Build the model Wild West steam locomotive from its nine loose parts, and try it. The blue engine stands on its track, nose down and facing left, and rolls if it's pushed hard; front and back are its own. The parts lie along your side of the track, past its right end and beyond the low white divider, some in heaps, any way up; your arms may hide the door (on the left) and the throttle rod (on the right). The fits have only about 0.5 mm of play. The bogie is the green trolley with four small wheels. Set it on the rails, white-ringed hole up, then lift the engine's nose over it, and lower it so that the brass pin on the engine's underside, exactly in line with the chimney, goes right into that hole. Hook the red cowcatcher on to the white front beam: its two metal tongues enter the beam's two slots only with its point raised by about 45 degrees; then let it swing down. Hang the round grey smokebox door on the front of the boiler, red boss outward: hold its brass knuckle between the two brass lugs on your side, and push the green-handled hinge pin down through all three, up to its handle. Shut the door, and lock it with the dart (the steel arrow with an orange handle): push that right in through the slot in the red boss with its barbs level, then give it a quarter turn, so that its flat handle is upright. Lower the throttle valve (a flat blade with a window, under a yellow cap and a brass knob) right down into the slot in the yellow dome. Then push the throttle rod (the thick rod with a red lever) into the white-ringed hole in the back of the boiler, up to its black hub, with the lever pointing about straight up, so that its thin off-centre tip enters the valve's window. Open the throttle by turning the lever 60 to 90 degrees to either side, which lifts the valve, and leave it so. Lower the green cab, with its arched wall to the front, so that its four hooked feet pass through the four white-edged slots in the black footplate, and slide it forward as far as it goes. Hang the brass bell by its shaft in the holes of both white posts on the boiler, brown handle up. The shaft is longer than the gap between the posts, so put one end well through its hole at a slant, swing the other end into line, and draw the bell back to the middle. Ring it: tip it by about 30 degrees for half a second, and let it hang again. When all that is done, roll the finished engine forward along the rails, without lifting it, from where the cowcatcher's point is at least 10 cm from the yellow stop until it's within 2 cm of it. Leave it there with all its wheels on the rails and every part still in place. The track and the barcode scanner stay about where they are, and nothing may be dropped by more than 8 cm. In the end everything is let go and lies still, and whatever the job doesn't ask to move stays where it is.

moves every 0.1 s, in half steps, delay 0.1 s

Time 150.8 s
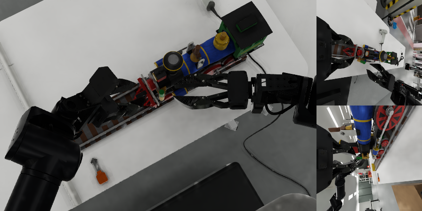C578 R510728307401516504494486401028e621653285 L487744309553575540566494425038e438665204

R533440493477512517500 L492504468487470502500
R523462495485506510500 L495502479493482501500
R515472492484506512500 L493504476493480501500
R517466498480510516500 L480512462489470503500
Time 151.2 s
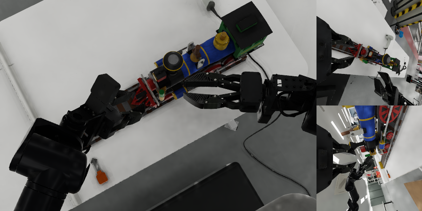C578 R514719307401507509490471405028e626652283 L484745304544579544579490439038e438668197

R515476494477512517500 L480516444487468502500
R508486498474512518500 L479516438488466500500
R502490492476510519500 L476518435490468501500
R500492491480508516500 L477520433490472501500
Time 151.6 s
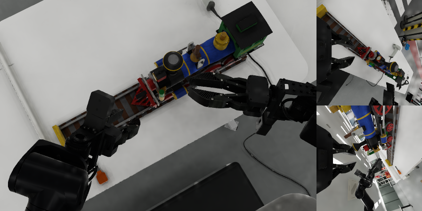C578 R517715307402496517486454412028e627653281 L480748292531583546591488461038e441672187

R499494493484506512500 L482516445493480501500
R499496497493504505500 L479516446495480502500
L474518438494476503500e532520438
L478522436492476502500e535518439
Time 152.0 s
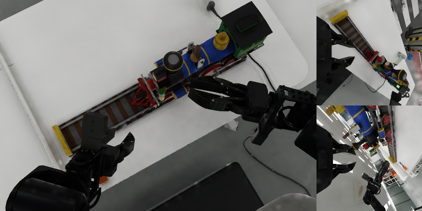C578 R517715306402493521486447416028e626656279 L474751280522586546597488477038e445675175

L482520438493474501500
L478520436492470502500
L484516450495478502500
L486516454495476502500
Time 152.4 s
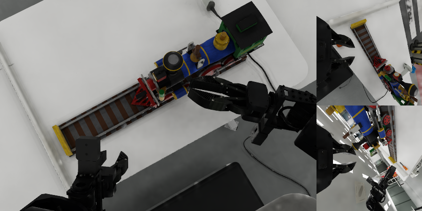C578 R517714306402492521486447416028e626656279 L471755269512588545599488495038e453678164

L478516452493470505500
L493514462495480502500
L491510470495478504500
L487510470494472506500
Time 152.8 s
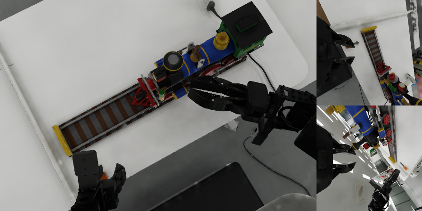C578 R517714306402492521486447416028e626656279 L466757262500590543599493514038e461680158

L498510474497480501500e530504482
L494508478496480503500e526502485
L487510477494478506500
L497510480495480504500
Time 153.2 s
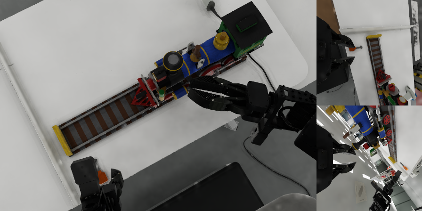C578 R517714306402492521486447416028e626656279 L465759258491591540595496530038e469682155

L498506487498488504500
L499504490499488502500
L493504487498484504500
L494506485498484504500e517500493
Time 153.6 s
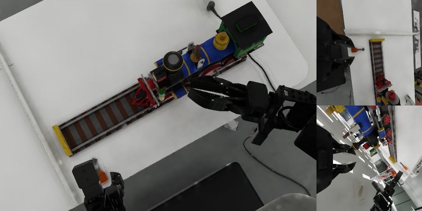C578 R517714306402492521486447416028e626656279 L464760255485591538592499539038e475682154

L495506484496484503500e513500493
L497508485496488503500
L501504494
L500502496
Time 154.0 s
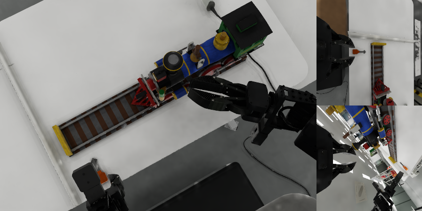C578 R517714306402492521486447416028e626656279 L463760254480591535588501547038e478682153

L500502496
L500502496
L500502496
hold
